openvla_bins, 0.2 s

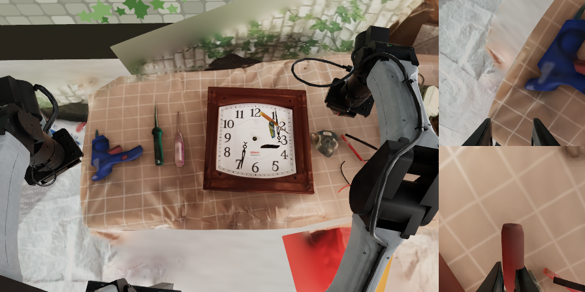R 312 -93 735, 7 25 97, 91 38 -17, 12. L -332 40 596, -21 25 94, 77 -55 32, 31. Camera 702, 0 -39 -92

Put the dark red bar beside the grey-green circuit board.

128 132 138 127 128 127 0 120 131 122 128 125 121 83
